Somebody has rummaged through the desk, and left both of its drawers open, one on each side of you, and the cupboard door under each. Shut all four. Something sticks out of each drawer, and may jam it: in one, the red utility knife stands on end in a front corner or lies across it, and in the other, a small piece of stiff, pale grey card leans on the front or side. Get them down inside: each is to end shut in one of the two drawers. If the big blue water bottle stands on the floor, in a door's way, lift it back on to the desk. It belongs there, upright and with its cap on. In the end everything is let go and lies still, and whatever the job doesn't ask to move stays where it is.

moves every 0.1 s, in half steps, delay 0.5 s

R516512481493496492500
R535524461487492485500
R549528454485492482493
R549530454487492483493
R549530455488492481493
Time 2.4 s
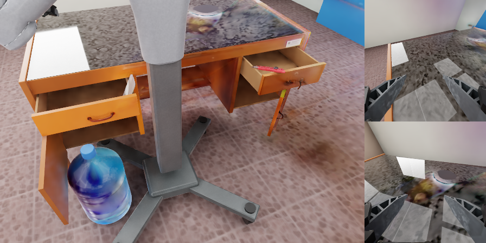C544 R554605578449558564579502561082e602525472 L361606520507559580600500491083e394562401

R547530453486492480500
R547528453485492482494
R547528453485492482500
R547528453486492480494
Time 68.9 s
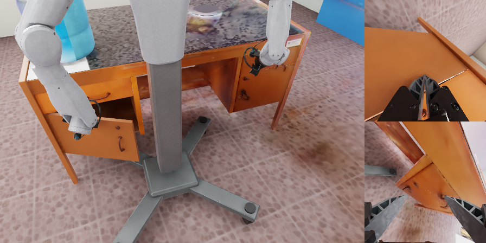C544 R598672532501567574551436557082e591554505 L385702463461563567410458487000e403584418

L497500524505500503500
L496500520
L494500519
L493500521502498502500
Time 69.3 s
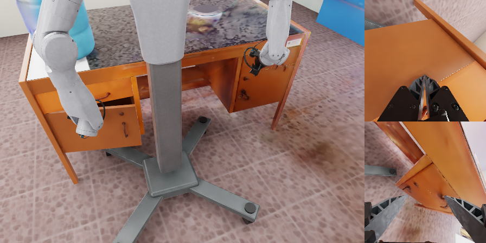C544 R598672532501567574551436557082e591554505 L385702472458553574412456481000e409590423

L494498519
L495498515
L494498511
L492498510
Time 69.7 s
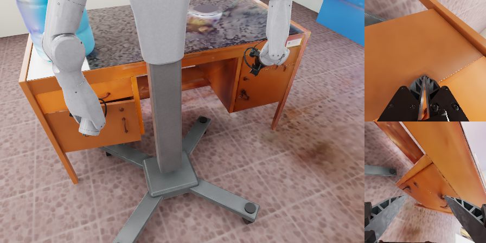C544 R598672532501567574551436557082e591554505 L385702476457550575413455481000e412593426

L493498513
L493498513
L494498511e506502499
L494496509e508502500
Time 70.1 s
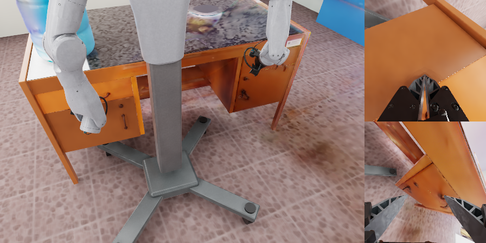C544 R598672532501567574551436557082e591554505 L384702479457550575413454480000e412593428

L494496509
L494496509
L494494509
L494494509
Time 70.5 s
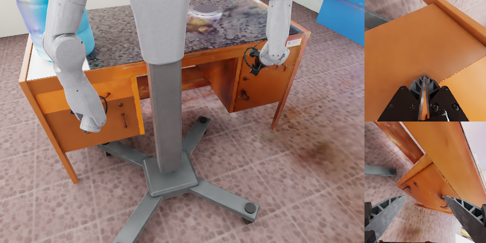C544 R598672532501567574551436557082e591554505 L384703480457551575413454481000e412593428

L494496509
L494496509
L494494509
L494494509
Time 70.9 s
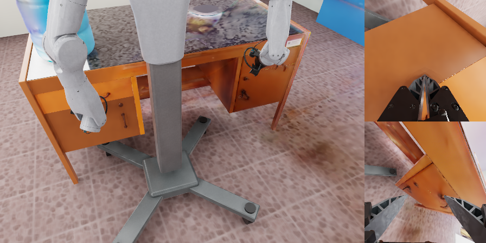C544 R598672532501567574551436557082e591554505 L384703480457550575413454480000e412593427

L494496509
L494496509
L494494509
L494494509
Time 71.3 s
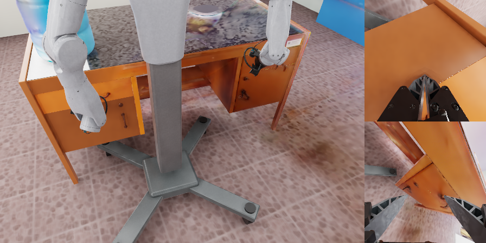C544 R598672532501567574551436557082e591554505 L384703480457551575413454480000e412593427

L494494509
L494494509
L494496509
L503488486504500501514
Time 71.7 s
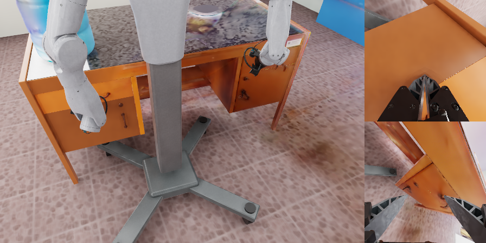C544 R598672532501567574551436557082e591554505 L384703480457551575413454481000e412593427

L510478463504500501513
L514476444500500500522
L518478436498500500514
L517470442498500500522
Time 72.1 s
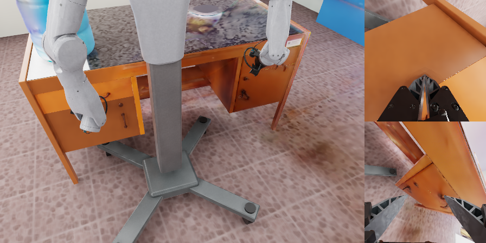C544 R598672532501567574551436557082e591554505 L384703480457551575413454481000e412592426

L516462448498500500516
L512438456500500500529
L513418460500500500522
L510406463498500500532
